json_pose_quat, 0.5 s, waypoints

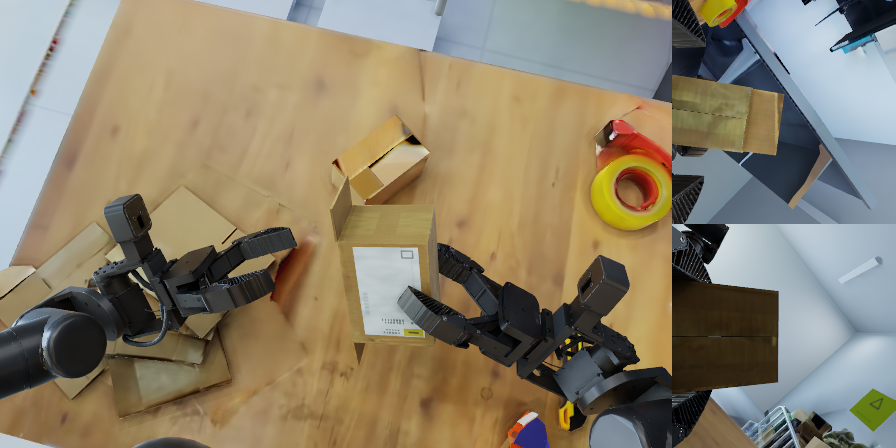R 314 -50 244, 20 97 16, 76 -5 -64, 83. L 301 90 228, 41 -85 33, -64 -1 76, 105. Camera 163 -2 906, 27 7 -96, 26 -97 0
{"right": {"position": [0.314, -0.050, 0.244], "rotation": [0.658, -0.612, -0.210, -0.385], "gripper": 0.083}, "left": {"position": [0.301, 0.090, 0.228], "rotation": [0.700, 0.576, -0.050, 0.419], "gripper": 0.105}}

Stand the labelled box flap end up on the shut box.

{"right": {"position": [0.356, -0.046, 0.270], "rotation": [0.713, -0.566, -0.055, -0.410], "gripper": 0.068}, "left": {"position": [0.301, 0.090, 0.227], "rotation": [0.700, 0.575, -0.050, 0.419]}}
